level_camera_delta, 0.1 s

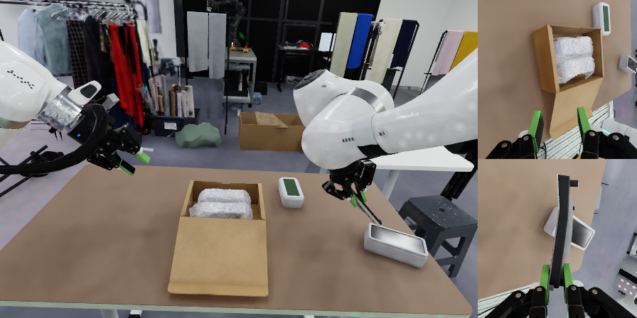R 323 401 545, 52 85 3, 84 -52 17, 20. L -234 350 577, 64 75 18, 76 -64 -2, 49. Camera 588, 3 48 87, 100 -5 0

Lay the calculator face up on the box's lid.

R477489507495499519480 L520499507503498480500
